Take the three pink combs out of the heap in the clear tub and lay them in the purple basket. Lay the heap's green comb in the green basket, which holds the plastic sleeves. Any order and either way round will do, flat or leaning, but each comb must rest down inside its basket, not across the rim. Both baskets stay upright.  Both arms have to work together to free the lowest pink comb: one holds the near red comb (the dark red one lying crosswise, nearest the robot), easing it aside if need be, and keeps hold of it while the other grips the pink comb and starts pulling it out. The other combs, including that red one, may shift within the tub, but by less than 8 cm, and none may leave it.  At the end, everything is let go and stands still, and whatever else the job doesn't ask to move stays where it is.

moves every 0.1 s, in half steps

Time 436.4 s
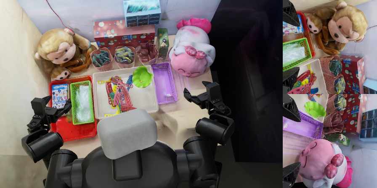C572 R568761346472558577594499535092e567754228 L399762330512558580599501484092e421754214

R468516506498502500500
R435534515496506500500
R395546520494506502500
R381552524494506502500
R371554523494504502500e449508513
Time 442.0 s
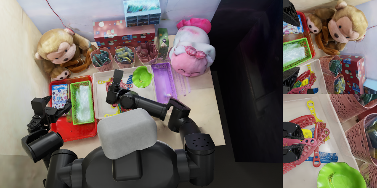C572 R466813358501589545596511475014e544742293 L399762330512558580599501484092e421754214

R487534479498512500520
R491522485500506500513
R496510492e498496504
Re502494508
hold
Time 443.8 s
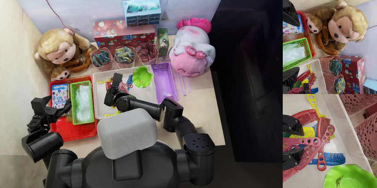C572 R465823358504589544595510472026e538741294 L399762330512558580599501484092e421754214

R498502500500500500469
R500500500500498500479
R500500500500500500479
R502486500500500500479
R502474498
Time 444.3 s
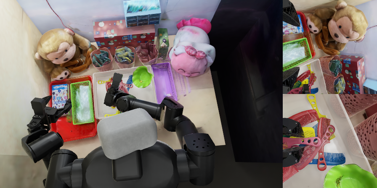C572 R465822358504590544595510472021e539740295 L399762330512558580599501484092e421754214

R506462500
R510456501
R514452503e531486522
R516450503e533484524
R512468505
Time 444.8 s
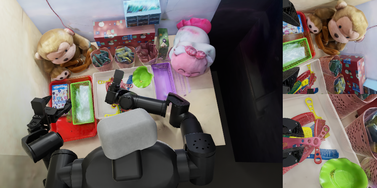C572 R468812358504590544595510472021e545738298 L399762330512558580599501484092e421754214

R502488500
hold
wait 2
R532484500
R564468501
R594458509
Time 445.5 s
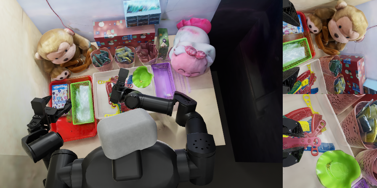C572 R476807358504590544595510472021e555737299 L399762330512558580599501484092e421754214

R602450509
R613458514502492496490
R615466518502484494490
R619480524502480492490
R619486530504478492490
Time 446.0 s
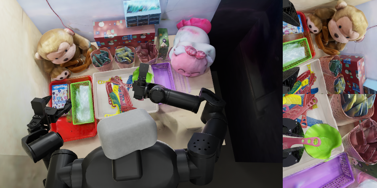C572 R505800361502589545599506484021e582729298 L399762330512558580599501484092e421754214

R621494531505476490490
R621494531505476490490
R617510530505476488490
R613528530505474488490
R577570526502486492490e517506479
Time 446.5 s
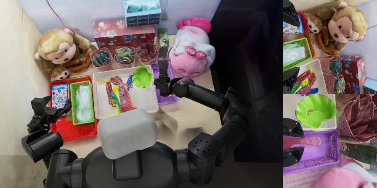C572 R532804369499587549600498506021e599718293 L399762330512558580599501484092e421754214

R547600527e483540487
R510606507
R508588506
R502560504
R502544498
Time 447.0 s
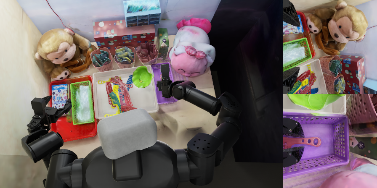C572 R536823372500587549600497506021e594725292 L399762330512558580599501484092e421754214

R500524498498500500514
R500510498498500500509
R500502498500500500507
hold
hold
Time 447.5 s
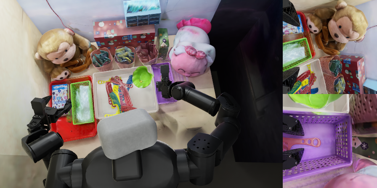C572 R536826372500587549600497506029e594726292 L399762330512558580599501484092e421754214

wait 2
R500466496
R500430492
R494394494
R490378491
R451398485
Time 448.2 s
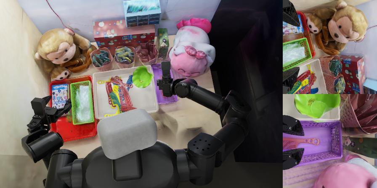C572 R535806368501588548600496505029e599721292 L399762330512558580599501484092e421754214

R415424481e473520513
R381464472e441546519
R375490473
R373502473
R377502473
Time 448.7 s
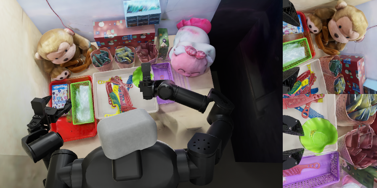C572 R510799363500587549600497506029e586728296 L399762330512558580599501484092e421754214

R383510484498494502500
R386516496498488502500
R411522511496474502500
R427526516492458504500e458484528
R448528531492456504500
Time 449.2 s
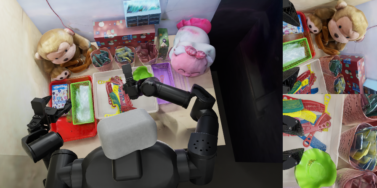C572 R482805362486589543596501529029e568730304 L399762330512558580599501484092e421754214

R448528537492458506500
R456530538494458506500
R460532534494458504500
R465540524498476500500
R465544518
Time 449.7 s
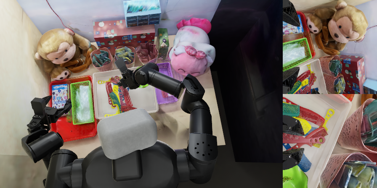C572 R470814369471590532582507556029e556723311 L399762330512558580599501484092e421754214

R478532501
R496512498
hold
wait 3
R493516510502502494500
R487530521507502490500
